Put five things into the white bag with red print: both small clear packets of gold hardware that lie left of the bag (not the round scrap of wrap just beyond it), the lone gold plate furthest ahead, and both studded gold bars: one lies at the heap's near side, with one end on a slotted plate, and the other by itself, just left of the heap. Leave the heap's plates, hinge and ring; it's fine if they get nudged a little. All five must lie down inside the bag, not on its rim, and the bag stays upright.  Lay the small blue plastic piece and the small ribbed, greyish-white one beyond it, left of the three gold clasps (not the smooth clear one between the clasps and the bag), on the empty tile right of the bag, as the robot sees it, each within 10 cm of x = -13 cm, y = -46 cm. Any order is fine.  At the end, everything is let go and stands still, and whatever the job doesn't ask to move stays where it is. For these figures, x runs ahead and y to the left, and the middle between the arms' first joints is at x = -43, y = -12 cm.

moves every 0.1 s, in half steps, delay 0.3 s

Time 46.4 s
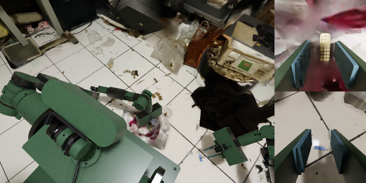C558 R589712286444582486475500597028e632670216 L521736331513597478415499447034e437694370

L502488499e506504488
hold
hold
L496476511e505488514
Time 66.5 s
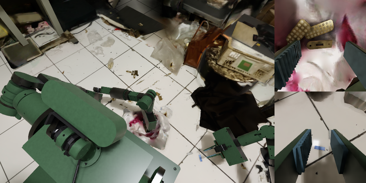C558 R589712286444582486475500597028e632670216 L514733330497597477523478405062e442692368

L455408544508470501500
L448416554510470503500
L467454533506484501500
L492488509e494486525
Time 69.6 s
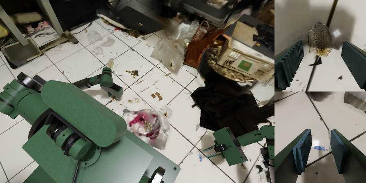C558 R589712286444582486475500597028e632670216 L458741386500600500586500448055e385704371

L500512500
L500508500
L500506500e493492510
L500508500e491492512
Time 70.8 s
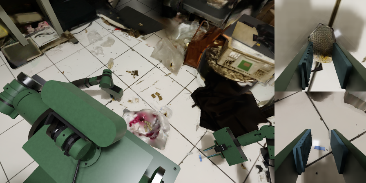C558 R589712286444582486475500597028e632670216 L458744386500600500586500448026e382702375

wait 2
L502474499
L505448496
L521420481499514498500
L535404466496528495500e554462557
L550406457496532495500e565454566
L555412453498532497500
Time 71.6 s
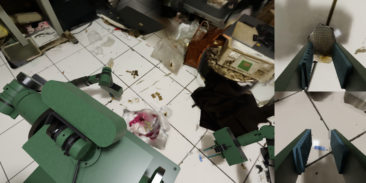C558 R589712286444582486475500597028e632670216 L458737385500600500585500447026e385700377

L537450469498520497500
L511486492500506497500e510488513
Le493492510
hold
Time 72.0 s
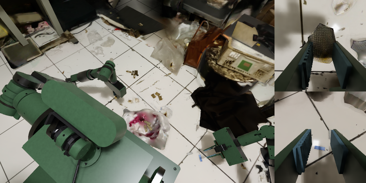C558 R589712286444582486475500597028e632670216 L468719376502600497571496430026e398694386

hold
hold
L529506478497508500500e525502496
L593518424489532496500e582504483
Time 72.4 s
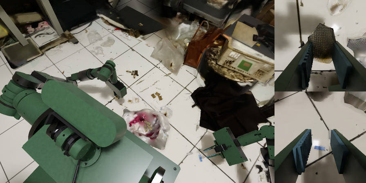C558 R589712286444582486475500597028e632670216 L468718376503600497570496429026e401693387

L659522362487556492500e643500464
L679514326492566489500e674486451
L657502333496562488500e658474447
L598496385500542493500e607476462
L539496453502518496500e545488483
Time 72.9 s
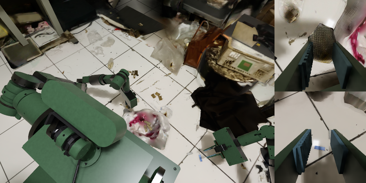C558 R589712286444582486475500597028e632670216 L491722355504599489547489413026e418693383

L508498491
hold
hold
hold
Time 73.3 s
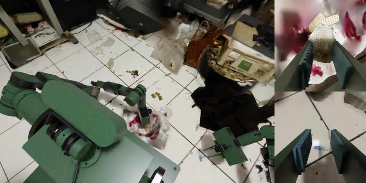C558 R589712286444582486475500597028e632670216 L508722335506599487523486404026e438690376

L503530500e488514491
L503588500e465540474
L497602500e457544470
L494554499e478524484
L499512498
hold
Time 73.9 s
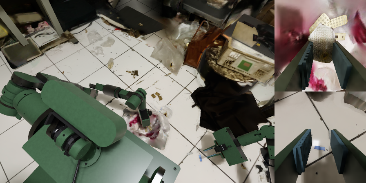C558 R589712286444582486475500597028e632670216 L509733336506599488523486404026e435693374

hold
hold
L500498500500500500524
L500498500500500500524
L500488500500500500511e504522462
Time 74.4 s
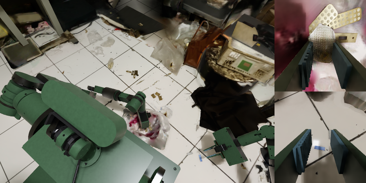C558 R589712286444582486475500597028e632670216 L508737336506599488523487404026e432696372

L500478500e507526450
L498458497
L498440504
L492418529511504504508e544476499
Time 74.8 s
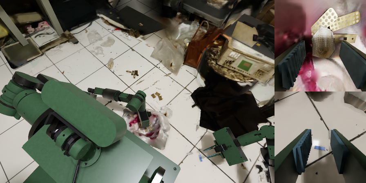C558 R589712286444582486475500597028e632670216 L508735337506599488523487404050e433697369

L485404549523510510508e561456511
L482404562518508507500
L479412571510504503500
L487452545
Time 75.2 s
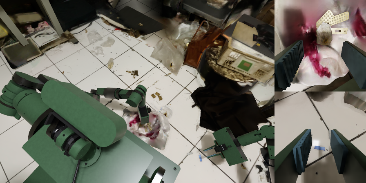C558 R589712286444582486475500597028e632670216 L507724339504599491522490403055e438696366

L497486512e501482524
Le498488517
hold
hold
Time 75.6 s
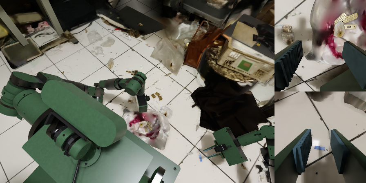C558 R589712286444582486475500597028e632670216 L504707351500600500518500402058e444688373

hold
L497514515e487498515
L487546555500502503500e447492553
L470578603e405482590
L455586632e379470602
